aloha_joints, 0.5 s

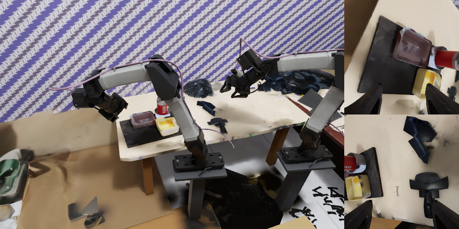R joints 46 83 62 -30 -2 52, 264 57 179, 41 48 -78, 3 -86 -51, 62. L joints 76 114 97 -81 38 38, 186 542 163, 57 -26 -78, 47 -68 57, 46. Camera -645 403 782, 79 -8 -61, -10 -100 0
[1.320, 1.986, 1.692, -1.420, 0.669, 0.665, 0.51, 0.807, 1.450, 1.082, -0.530, -0.034, 0.915, 0.69]

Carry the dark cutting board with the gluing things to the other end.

[1.424, 2.170, 1.731, -1.491, 0.877, 0.819, 0.51, 0.899, 1.616, 1.013, -0.140, -0.072, 1.084, 0.69]
